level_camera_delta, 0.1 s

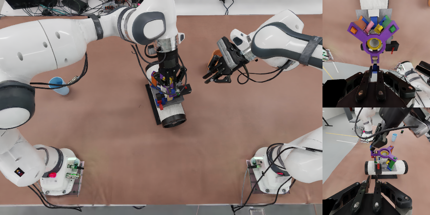R 192 718 399, -62 77 -18, -28 0 96, 17. L 44 710 350, 14 87 -47, 96 0 29, 15. Camera 1038, 0 94 35, 100 0 0

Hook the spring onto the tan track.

R500500500500500500499 L494532503500500502485
